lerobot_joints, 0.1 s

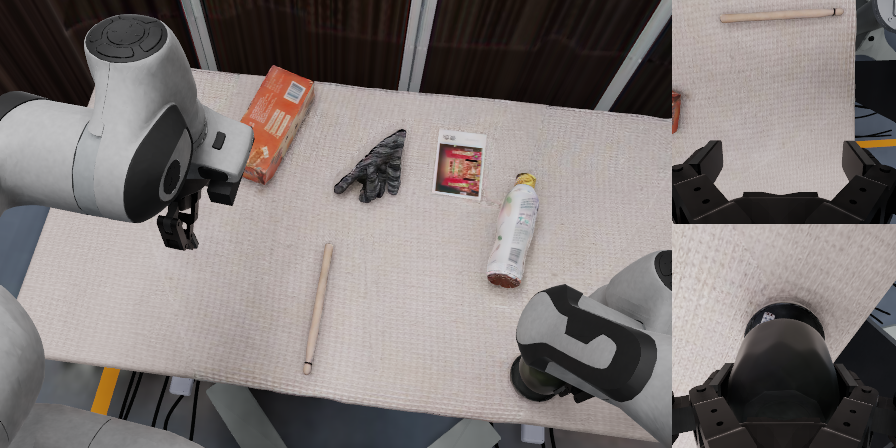R joints 11 -15 -22 -170 3 149 -1, 290 -274 88, -10 14 -99, -83 -55 0, 68. L joints -1 -40 1 -153 0 113 45, 330 250 303, -1 -1 -100, -100 0 1, 85. Camera -3 -6 1059, 42 9 -90, 21 -98 0
{"right_j1.pos": 10.9, "right_j2.pos": -15.1, "right_j3.pos": -21.6, "right_j4.pos": -170.3, "right_j5.pos": 3.4, "right_j6.pos": 149.1, "right_j7.pos": -1.3, "right_grip.pos": 80, "left_j1.pos": -0.8, "left_j2.pos": -39.6, "left_j3.pos": 1.1, "left_j4.pos": -153.3, "left_j5.pos": 0.0, "left_j6.pos": 112.9, "left_j7.pos": 45.1, "left_grip.pos": 100}

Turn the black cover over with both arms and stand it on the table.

{"right_j1.pos": 11.2, "right_j2.pos": -15.7, "right_j3.pos": -22.1, "right_j4.pos": -169.3, "right_j5.pos": 5.1, "right_j6.pos": 146.8, "right_j7.pos": -2.2, "right_grip.pos": 33, "left_j1.pos": -0.9, "left_j2.pos": -38.7, "left_j3.pos": 1.4, "left_j4.pos": -152.7, "left_j5.pos": -1.1, "left_j6.pos": 112.5, "left_j7.pos": 44.7, "left_grip.pos": 100}
